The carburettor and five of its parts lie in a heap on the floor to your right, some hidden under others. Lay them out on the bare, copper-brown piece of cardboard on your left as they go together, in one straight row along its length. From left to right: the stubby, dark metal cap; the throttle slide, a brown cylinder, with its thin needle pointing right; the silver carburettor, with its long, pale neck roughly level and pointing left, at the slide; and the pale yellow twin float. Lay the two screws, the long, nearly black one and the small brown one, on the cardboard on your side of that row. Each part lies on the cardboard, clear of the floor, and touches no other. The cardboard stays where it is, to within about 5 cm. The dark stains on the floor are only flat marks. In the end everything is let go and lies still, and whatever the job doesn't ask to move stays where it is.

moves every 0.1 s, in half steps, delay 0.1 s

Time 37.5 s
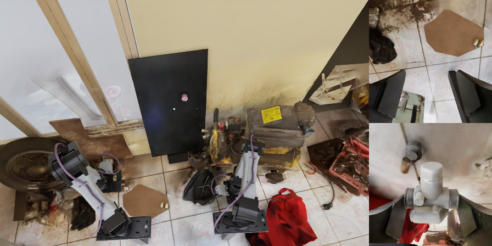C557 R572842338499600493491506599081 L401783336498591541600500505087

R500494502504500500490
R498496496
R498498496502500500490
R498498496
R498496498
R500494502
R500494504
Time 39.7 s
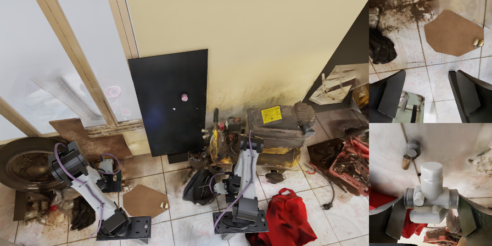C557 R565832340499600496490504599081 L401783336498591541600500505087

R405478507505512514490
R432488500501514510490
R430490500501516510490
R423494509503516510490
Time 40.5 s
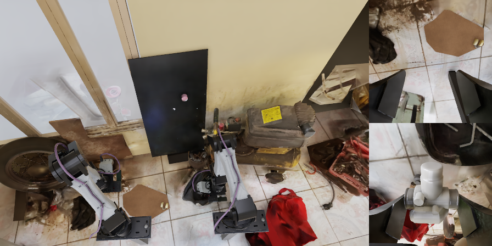C557 R541829338491599496493503600081 L401783336498591541600500505087

R407496512503514512490
R414496514503512512490
R412496520505512514490
R407494524505514514490
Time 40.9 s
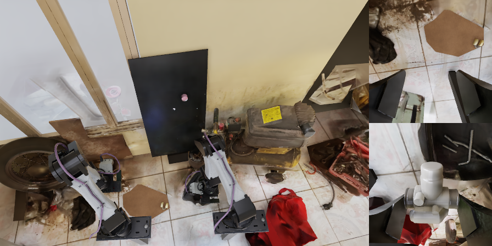C557 R530829336488599496495504600081 L401783336498591541600500505087

R398494523505514514490
R408494520505512514490
R406494518503512514490
R404494515501514514490
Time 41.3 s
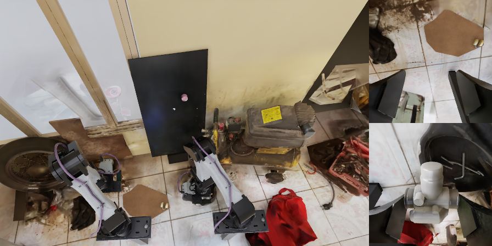C557 R519829336485599497497502600081 L401783336498591541600500505087

R394494515501512514490
R409492512501510512490
R409490506499510512490
R409490504497512512490
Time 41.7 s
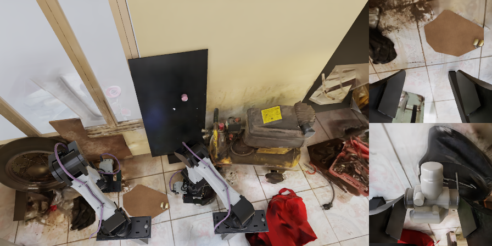C557 R507829336480598500500500600081 L401783336498591541600500505087

R397492505497512512490
R409492506497508512490
R409492502497508512490
R410494496495510510490
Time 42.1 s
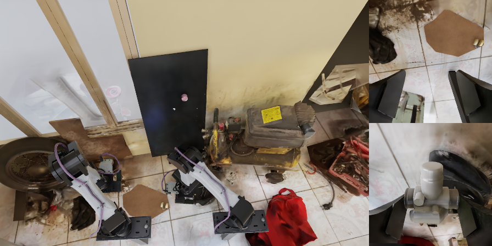C557 R495829336476597501503500600081 L401783336498591541600500505087

R400496495493510509490
R388500492495508510490
R390502492495510510490
R405508485493512507490
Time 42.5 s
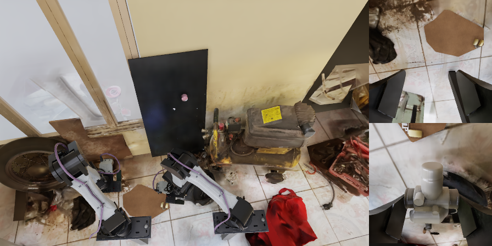C557 R480829336471596502505500600081 L401783336498591541600500505087

R415514480492512503490
R420522477492512501490
R428528475492510499490
R428526477494510499490
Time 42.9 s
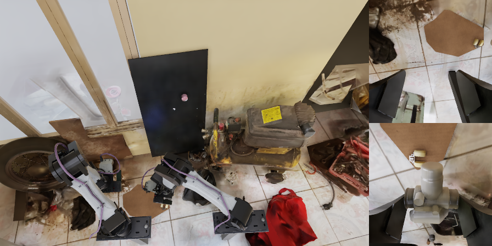C557 R464829335467594502508501600081 L401783336498591541600500505087

R427524483496510502490
R421522489498510504490
R442520493498508502490
R448538493500510502490
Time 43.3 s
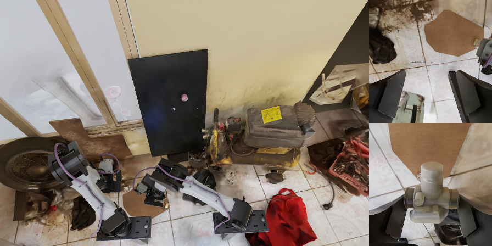C557 R452830333465594501510503599081 L401783336498591541600500505087

R452560494500510502490
R450576493500510504490
R467560489500508502490
R481552490498506502490
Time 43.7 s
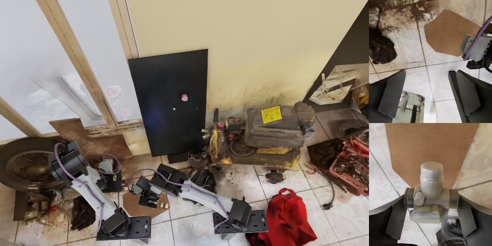C557 R446839332463593503514503599081 L401783336498591541600500505087

R484548497500506502490
R478548504501504506490
R482546502501504506490
R486540499
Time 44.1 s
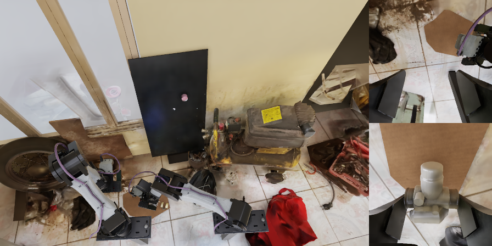C557 R445845332463593503515503599081 L401783336498591541600500505087

R486528499
R484522501
R484520503
R482522502
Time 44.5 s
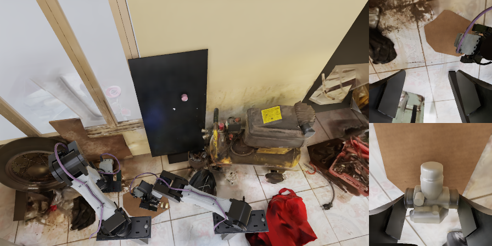C557 R445849332463593503516503599081 L401783336498591541600500505087

R486524501
R488526499
R490520497
R490514499
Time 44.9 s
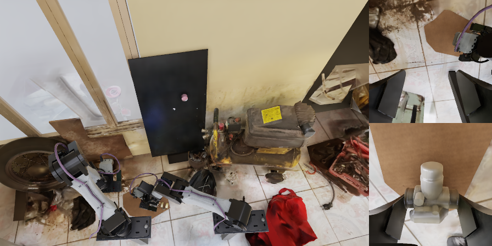C557 R445852332462593503516503599081 L401783336498591541600500505087

R488508499
R484506501
R484504501
R484506501
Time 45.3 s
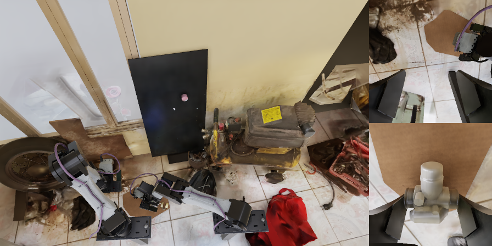C557 R445853332463593503516503599081 L401783336498591541600500505087

R490506499
R494504497
hold
R496500502
